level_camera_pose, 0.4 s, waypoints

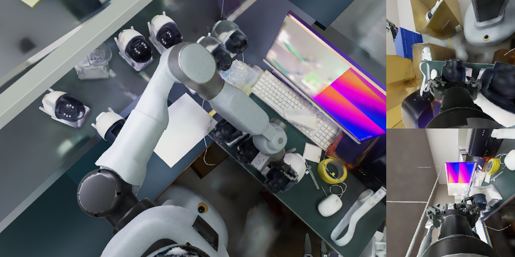R 371 867 -105, 6 -7 100, 0 100 7, 102. L 344 1045 96, 38 87 -32, -64 50 59, 102. Camera 1182, 0 96 26, 100 0 0
R593717224506493600500600507102 L586761274538587468436550559102

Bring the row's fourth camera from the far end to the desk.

R593717224506494600501600506102 L579741279538586468437550559102
